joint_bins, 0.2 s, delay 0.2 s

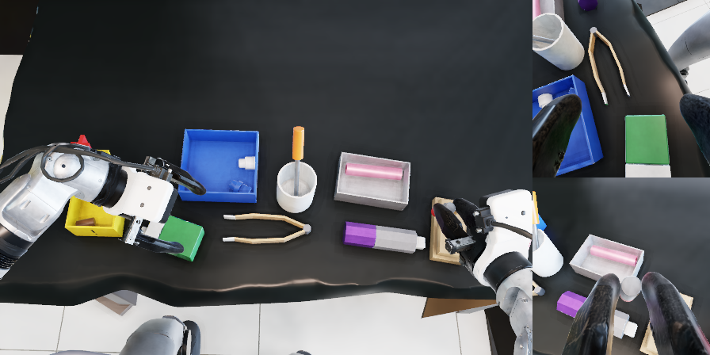R joints -13 -66 0 3 52 35 32, 340 -246 152, 74 44 -51, 46 -88 -9, 14. L joints -27 52 -21 -9 -10 13 -73, 254 89 127, 5 -71 -71, -98 10 -17, 68. Camera 91 -61 740, 37 9 -92, 24 -97 0

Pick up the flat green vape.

113 134 139 142 120 136 121 0 123 131 116 132 133 131 128 255
